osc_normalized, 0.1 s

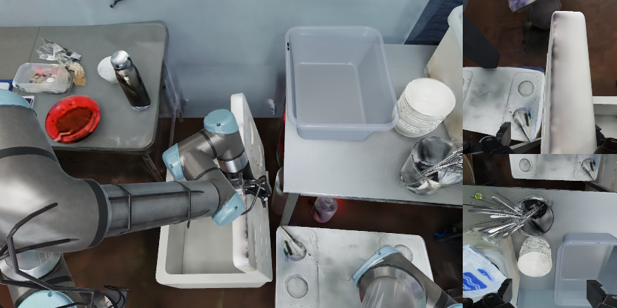R 371 -463 1218, 48 -2 -87, 2 100 -1, 88. L 316 3 800, -38 -22 -90, -9 98 -20, 87. Camera 6 -1 1728, 46 6 -89, 3 -100 -5

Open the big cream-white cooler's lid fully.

[0.000, 0.000, 0.000, 0.000, 0.000, 0.000, -1.00, 0.003, -0.036, 0.006, 0.011, -0.021, 0.004, -1.00]
